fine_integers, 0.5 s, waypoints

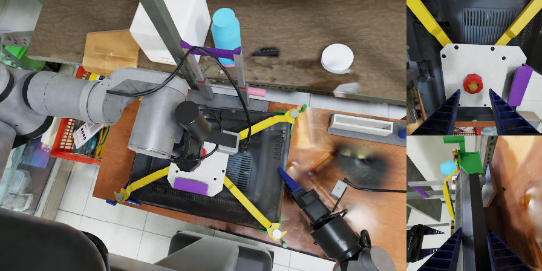R 282 -215 81, 75 66 -8, -6 -6 -100, 40. L 285 -8 198, -2 -5 -100, -100 -3 2, 50. Camera 179 -173 854, 22 23 -95, 18 -96 -20
28211,-21452,8134,-15418,6939,-6473,4026,28452,-784,19806,22186,-21579,343,4967

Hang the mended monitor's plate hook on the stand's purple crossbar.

28203,-21449,8147,-15426,6947,-6467,0,29778,-11025,24443,22969,-14078,1722,4970
